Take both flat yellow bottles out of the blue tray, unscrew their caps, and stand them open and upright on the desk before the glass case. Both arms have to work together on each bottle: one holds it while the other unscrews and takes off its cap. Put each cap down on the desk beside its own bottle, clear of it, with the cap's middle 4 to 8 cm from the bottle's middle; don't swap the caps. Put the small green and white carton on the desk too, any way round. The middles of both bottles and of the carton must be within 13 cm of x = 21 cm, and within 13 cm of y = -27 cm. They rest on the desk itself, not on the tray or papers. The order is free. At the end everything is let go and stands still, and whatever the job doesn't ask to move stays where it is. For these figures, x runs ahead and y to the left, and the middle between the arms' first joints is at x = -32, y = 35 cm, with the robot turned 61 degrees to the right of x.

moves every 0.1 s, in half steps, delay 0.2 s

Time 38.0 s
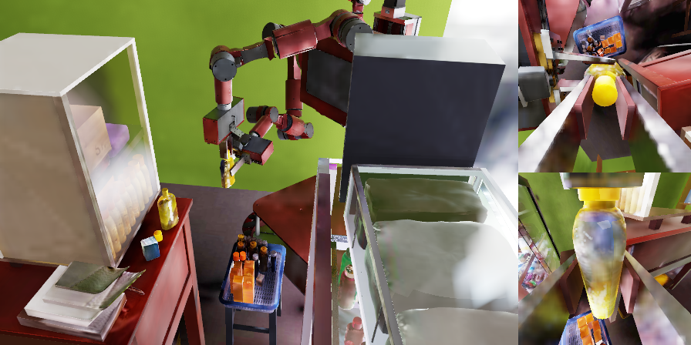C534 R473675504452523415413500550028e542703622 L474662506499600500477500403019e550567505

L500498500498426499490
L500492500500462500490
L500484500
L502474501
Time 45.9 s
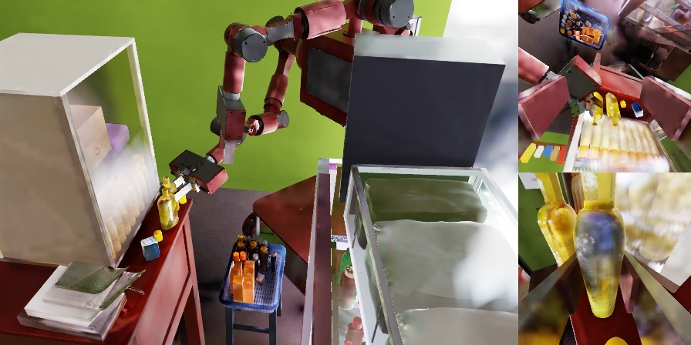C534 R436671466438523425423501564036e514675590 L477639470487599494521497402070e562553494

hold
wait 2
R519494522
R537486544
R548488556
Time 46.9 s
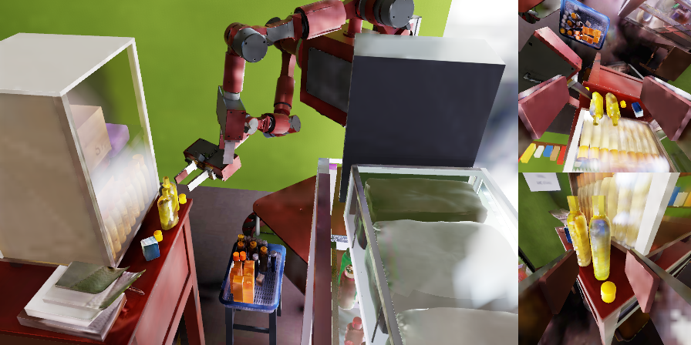C534 R448666481438522425423500564046e528684597 L477639470487599494521497402070e562553494

R528494531
R514496515
R503502503
hold
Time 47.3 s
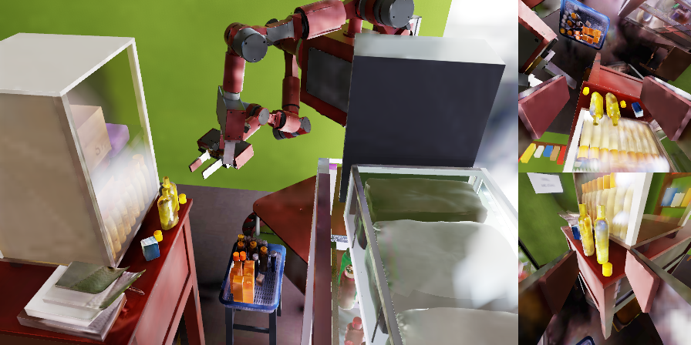C534 R455664488438522425423501564046e537687601 L477639470487599494521497402070e562553494

hold
hold
hold
hold
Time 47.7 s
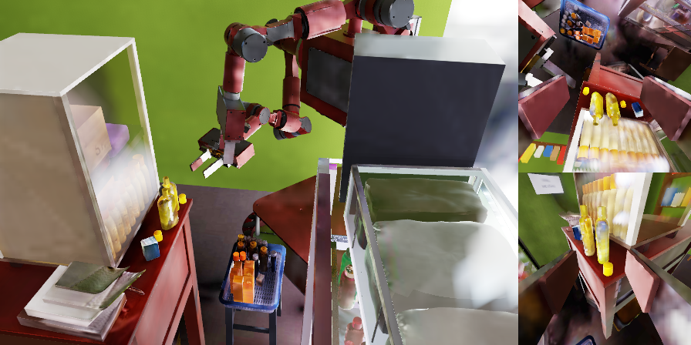C534 R455664488438522425423501564046e537687601 L477639470487599494521497402070e562553494

hold
hold
hold
hold
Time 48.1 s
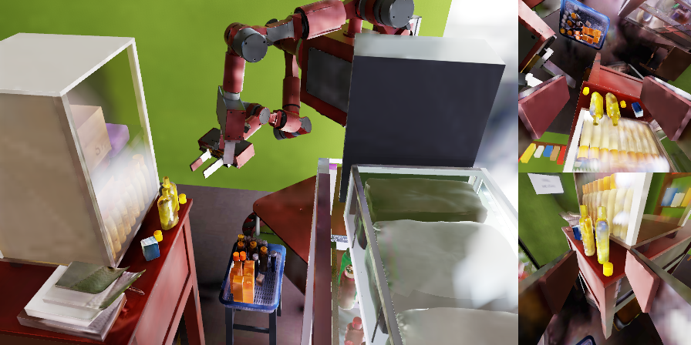C534 R455664488438522425423501564046e537687601 L477639470487599494521497402070e562553494

hold
hold
hold
hold
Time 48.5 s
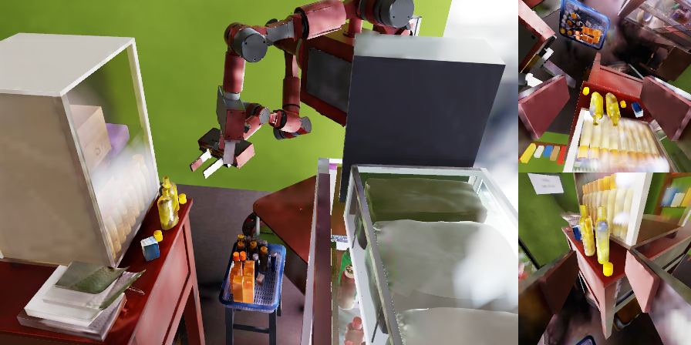C534 R455664488438522425423501564046e537687601 L477639470487599494521497402070e562553494

done
